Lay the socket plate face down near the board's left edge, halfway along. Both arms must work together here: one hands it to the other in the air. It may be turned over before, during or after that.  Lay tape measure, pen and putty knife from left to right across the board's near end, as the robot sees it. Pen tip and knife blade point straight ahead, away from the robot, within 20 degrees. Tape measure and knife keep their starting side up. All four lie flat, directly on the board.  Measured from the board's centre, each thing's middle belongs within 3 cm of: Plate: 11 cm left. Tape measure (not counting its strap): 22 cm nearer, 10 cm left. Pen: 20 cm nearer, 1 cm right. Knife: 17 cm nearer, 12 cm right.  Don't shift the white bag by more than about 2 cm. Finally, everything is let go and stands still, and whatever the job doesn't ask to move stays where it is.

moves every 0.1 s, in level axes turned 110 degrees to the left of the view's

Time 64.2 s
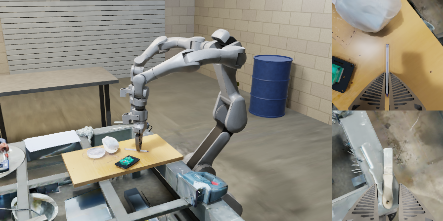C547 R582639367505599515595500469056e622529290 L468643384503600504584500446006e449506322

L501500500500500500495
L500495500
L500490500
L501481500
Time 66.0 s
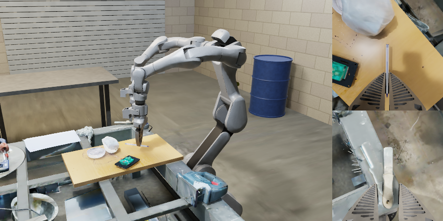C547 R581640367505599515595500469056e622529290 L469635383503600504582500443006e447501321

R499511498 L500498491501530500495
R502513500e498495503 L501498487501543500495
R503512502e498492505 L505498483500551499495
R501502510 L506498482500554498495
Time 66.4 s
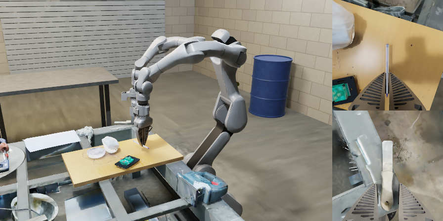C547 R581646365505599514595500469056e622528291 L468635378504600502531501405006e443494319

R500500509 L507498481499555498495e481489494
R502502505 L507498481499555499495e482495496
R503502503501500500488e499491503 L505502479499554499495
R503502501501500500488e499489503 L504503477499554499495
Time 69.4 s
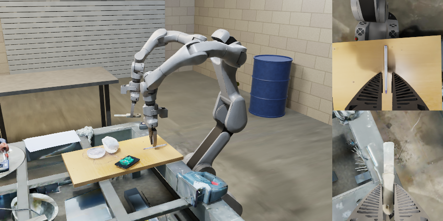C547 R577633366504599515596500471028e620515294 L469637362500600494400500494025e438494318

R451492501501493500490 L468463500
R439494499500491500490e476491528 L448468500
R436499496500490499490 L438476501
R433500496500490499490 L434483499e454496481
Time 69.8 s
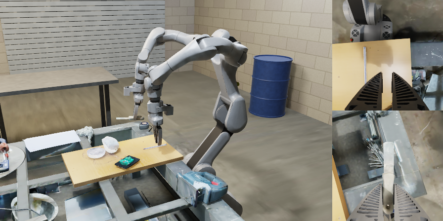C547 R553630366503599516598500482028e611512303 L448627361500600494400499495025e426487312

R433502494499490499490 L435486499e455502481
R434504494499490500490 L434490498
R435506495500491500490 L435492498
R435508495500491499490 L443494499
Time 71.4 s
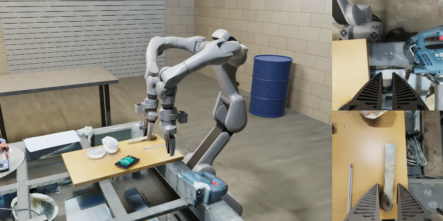C547 R498639363498599516600500510048e573522322 L410624359500600494400500494025e408489304

R502503500 L500499502
R502503499
R503503499
R502502500
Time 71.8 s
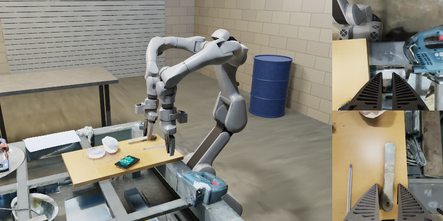C547 R498640363498599516600500510050e572523322 L410623359500600494400500494025e408489304

hold
hold
hold
hold
R500491500
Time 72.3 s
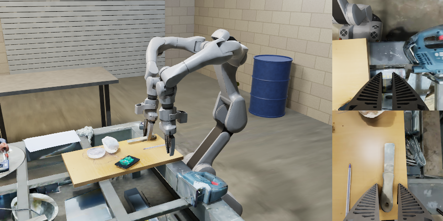C547 R499640363499599516600499510050e574522321 L410623359500600494400500494025e409489304

R500481500
R517474496506499502506
R535471494511499503506
R554478489515500503521
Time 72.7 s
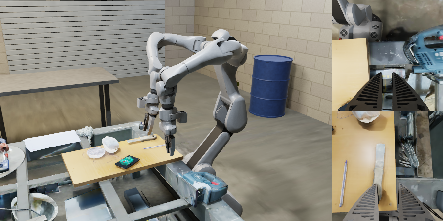C547 R510633360498597525599499512058e586516318 L410623359500600494400500494025e409489304

R560484487517500503519
R561490480517500504527
R559492480518501505519
R558496479517501505511e553492452
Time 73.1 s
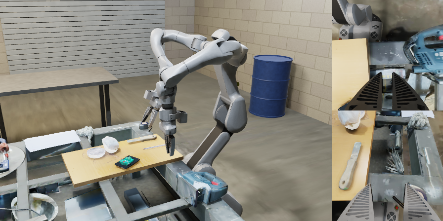C547 R537633352495588548599498514087e612512302 L410623359500600494400500494025e409489304

R557498479517501505500e547496447
R545498487516500504500
R540504488513501504500
R525508493509502503500e533536434
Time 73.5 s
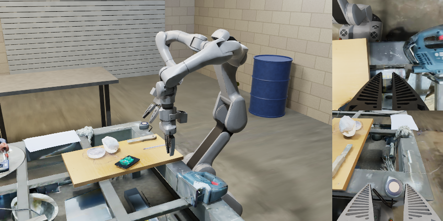C547 R552633347490576564599499517088e627514284 L410623359500600494400500494025e409489304

R519515493504503502500e518531453
R509510495
R503504498
hold
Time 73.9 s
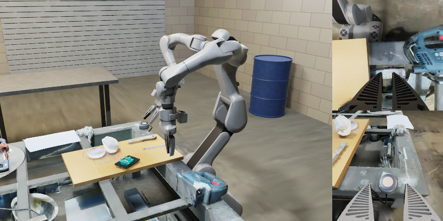C547 R557637345491574566599500514088e631522272 L410623359500600494400500494025e409489304

hold
R499499501
R499499501
R499499502
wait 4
R499506506
R498513511
R499519510e498521501
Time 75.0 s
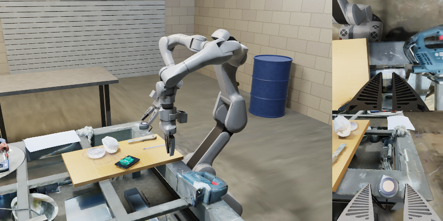C547 R556639350490573568599500515088e631524274 L410623359500600494400500494025e409489304

R499520508e499522497
R504519500
R502515498
R500507500499500499460
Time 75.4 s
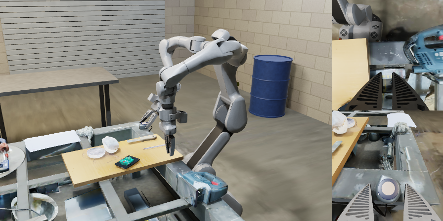C547 R556644352490574567599500515079e630530274 L410623359500600494400500494025e409489304

R500503499499500500460e500505497
R501501499500501500477e501504494
R501502498500501500483
R500501498500500500483
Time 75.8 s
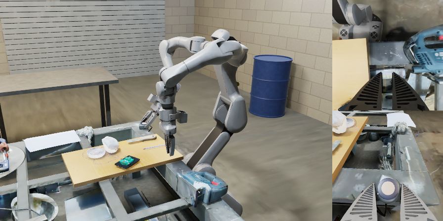C547 R556644352491574567599500514066e630531273 L410623359500600494400500494025e409489304

R500501498499500500483
R500491498
R500480498
R500463502
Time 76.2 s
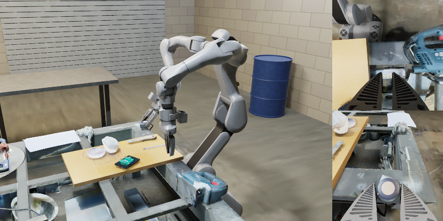C547 R556640350491575565599500515066e631529270 L410623359500600494400500494025e409489304

R500453504e508494460
R500465507e505500470
R501484507
R501496504
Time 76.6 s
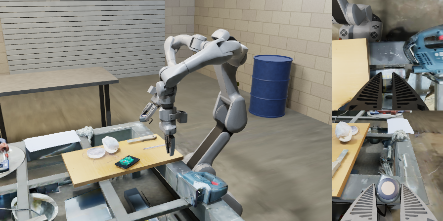C547 R556631351491575566599500514066e633528262 L410623359500600494400500494025e409489304

R501498502
R501498502
R500498502
hold
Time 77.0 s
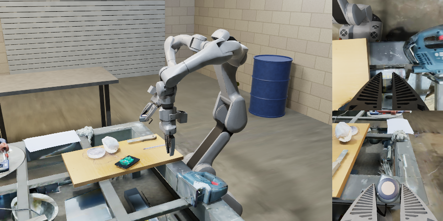C547 R556630351491575566599500514066e633527262 L410623359500600494400500494025e409489304

hold
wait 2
R491497501500497500490
R482495500500494500490
R462495500500488500490
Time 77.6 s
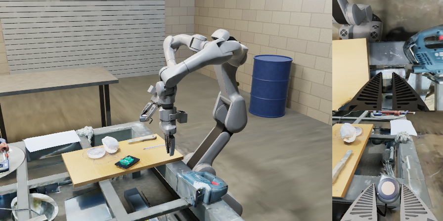C547 R551628352487574566598500519066e632526266 L410623359500600494400500494025e409489304

R447495500500483500490
R436500496499479500490e486496545
R434503496499478500490e482498546
R434507494499478499490
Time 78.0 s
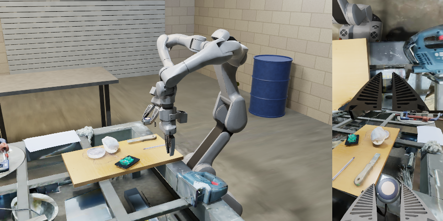C547 R529626353471573562591500542066e628524281 L410623359500600494400500494025e409489304

R434507495499478499490
R433507496499477499490
R434507497499477498490e468505540
R434508497499478498490e465509536
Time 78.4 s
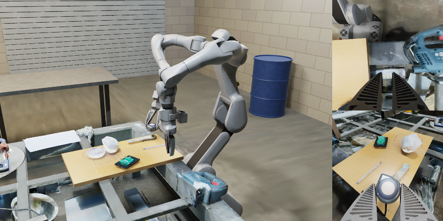C547 R501625354454573551574500568066e616523299 L410623359500600494400500494025e409489304

R437513494498479498490
R436513494499478499490
R434510497500478499490
R434511498500478499490
